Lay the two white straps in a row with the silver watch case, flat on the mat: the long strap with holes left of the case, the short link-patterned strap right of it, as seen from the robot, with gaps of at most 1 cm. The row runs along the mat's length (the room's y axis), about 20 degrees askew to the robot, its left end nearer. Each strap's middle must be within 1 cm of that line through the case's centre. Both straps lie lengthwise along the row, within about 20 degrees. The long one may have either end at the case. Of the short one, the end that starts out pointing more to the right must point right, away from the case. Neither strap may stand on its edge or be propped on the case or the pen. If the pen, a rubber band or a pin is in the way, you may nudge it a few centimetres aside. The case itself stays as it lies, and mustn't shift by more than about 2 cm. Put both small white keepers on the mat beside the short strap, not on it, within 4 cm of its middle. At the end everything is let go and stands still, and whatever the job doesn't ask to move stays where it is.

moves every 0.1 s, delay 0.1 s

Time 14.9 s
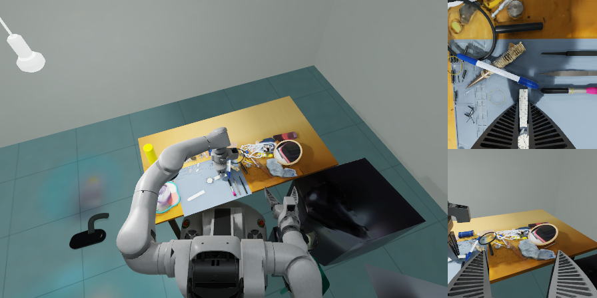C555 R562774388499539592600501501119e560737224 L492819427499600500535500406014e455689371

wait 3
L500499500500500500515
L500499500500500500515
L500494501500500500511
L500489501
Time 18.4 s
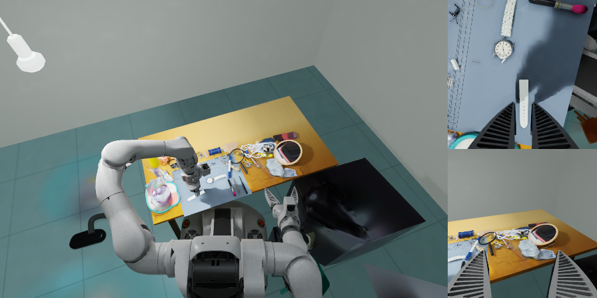C555 R562774388499539592600501501119e560737224 L460815399499600500552501415027e414671367

hold
hold
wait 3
L499505500
L499508500499499500500
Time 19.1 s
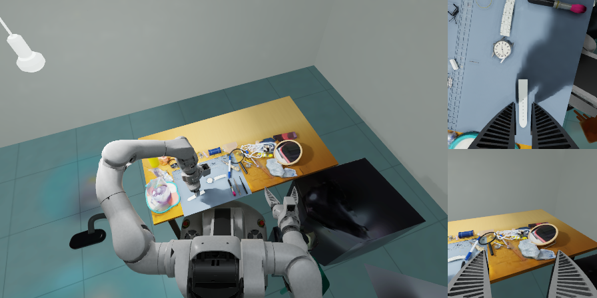C555 R562774388499539592600501501119e560737224 L460815399499600500552500415027e414671367

L499510500
L499508501
L499506501
L500505502
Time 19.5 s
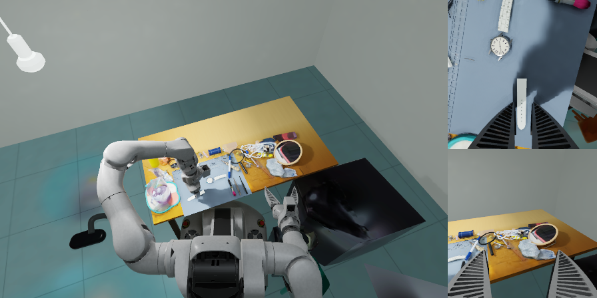C555 R562774388499539592600501501119e560737224 L460818398500600498553499415027e415673367

L499506503
L499505504
L499505503
L500505503e504498501
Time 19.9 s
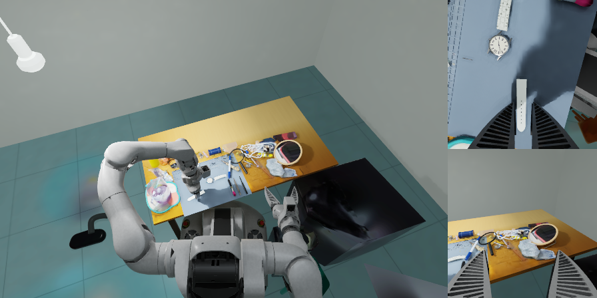C555 R562774388499539592600501501119e560737224 L460819398500600498553499415027e415674368

L499504503e503498500
L500501504
L500502503
L500502503
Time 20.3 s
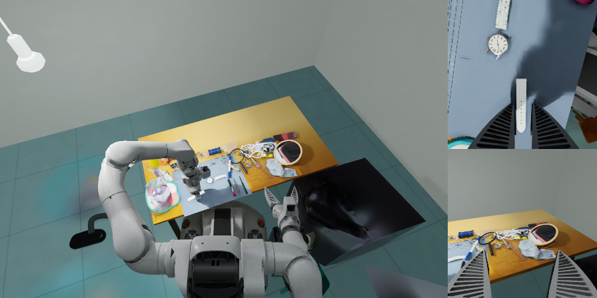C555 R562774388499539592600501501119e560737224 L459820398499600498553499415027e416674368

L500501503
L500501503
L500502503
L500502503
L500501503
L500501503
L500502503
L500502503
L500501504
L500501503501500500482
L500502503501500500482
L501501502501500499491
hold
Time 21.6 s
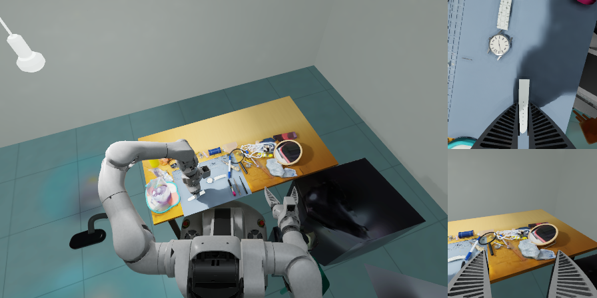C555 R562774388499539592600501501119e560737224 L459820398500600499553499415015e416674368

hold
hold
L500497501501500500506
L500494502
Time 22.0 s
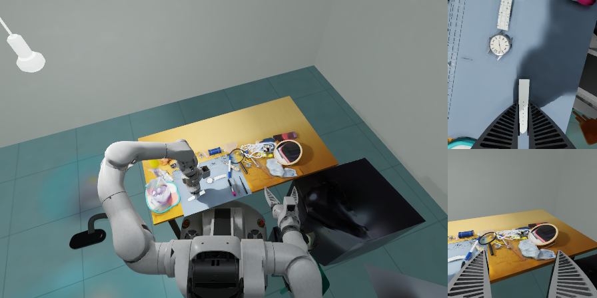C555 R562774388499539592600501501119e560737224 L459820398500600499553499415015e416673368

L500488501
L500484500
L500488500
L500495500
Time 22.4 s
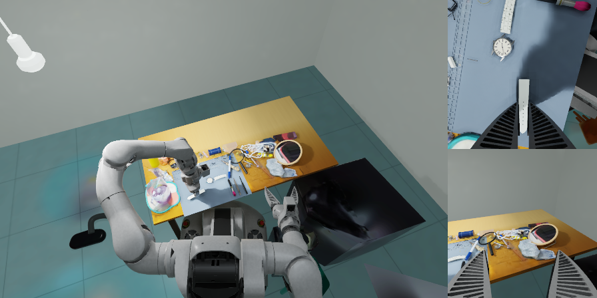C555 R562774388499539592600501501119e560737224 L459816399500600500553500416015e415671367

L500499498
L500499498
hold
hold
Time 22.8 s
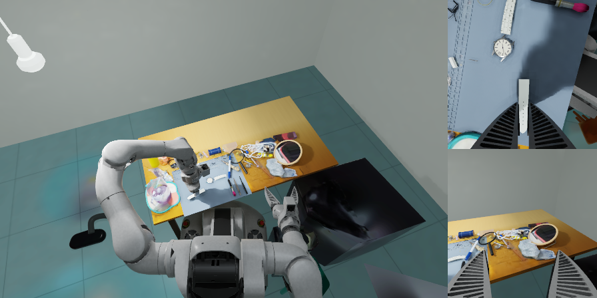C555 R562774388499539592600501501119e560737224 L459815399500600500553500416015e415671367

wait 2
L498497515500506500500
L496496527500511500500
L495497524500508501500
L496501519500507501500
L495504520500508501500
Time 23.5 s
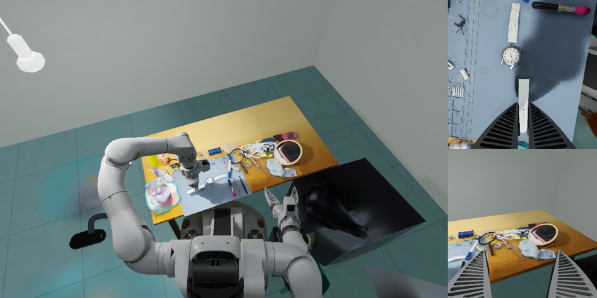C555 R562774388499539592600501501119e560737224 L458814406500600499544499410015e418670367

L497504520501507500500
L499504516501505500500
L499503512500504500500
L500505507
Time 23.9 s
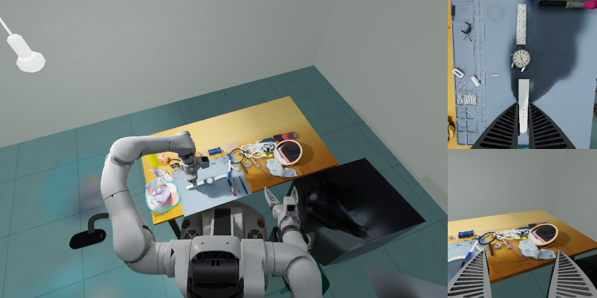C555 R562774388499539592600501501119e560737224 L457815412499600499536500407015e421671368

L501508504
L501508502
L501508502
L501507502
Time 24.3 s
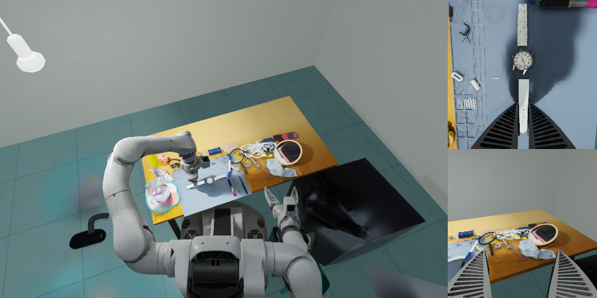C555 R562774388499539592600501501119e560737224 L457817413499600499536499407015e423672369

L501506503
L502506504
L502505504
L501503503
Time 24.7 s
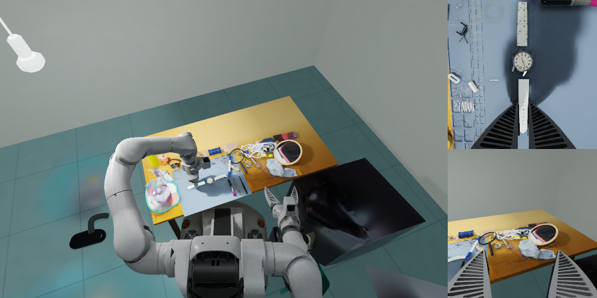C555 R562774388499539592600501501119e560737224 L458819413499600498536499407015e424674370

L500501503
L500501503
L500501503
hold
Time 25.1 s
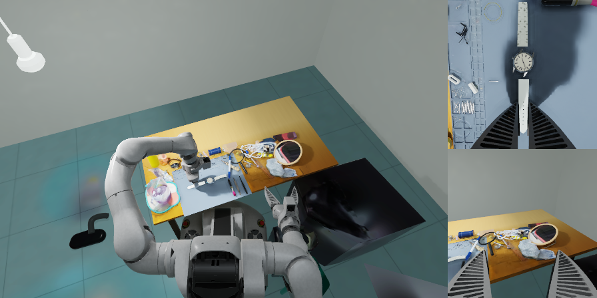C555 R562774388499539592600501501119e560737224 L458819414499600499535499406015e424674370

hold
hold
hold
L500500500500500500515
L500499500500500500515
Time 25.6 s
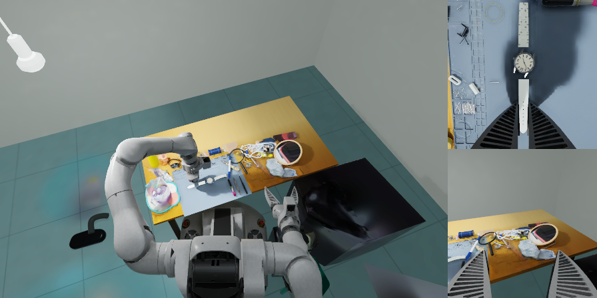C555 R562774388499539592600501501119e560737224 L458819414499600499535500406018e424674370

L500492500500500500510
L500486500
L499485510500507500500
L499488521500514500500
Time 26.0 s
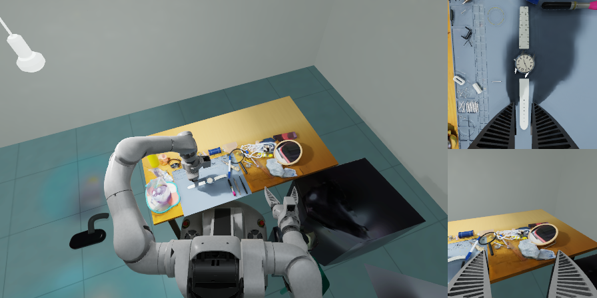C555 R562774388499539592600501501119e560737224 L458816415499600499531499405027e425672370

L502493531501517499500
L504496535501517499500
L503499537500517500500
L503500534500516500500
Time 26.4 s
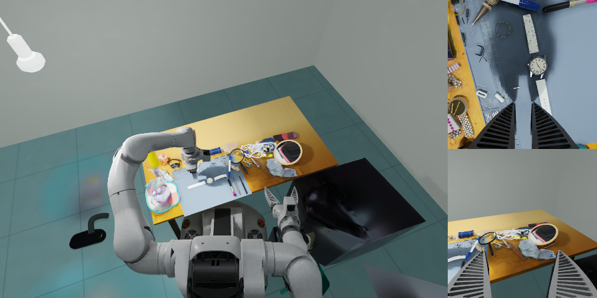C555 R562774388499539592600501501119e560737224 L457814427500600500510500401027e430672370

L503501521500511500500e509515504
L502502517500509500500e506516503
L501503517499509499500
L501502518499509499500
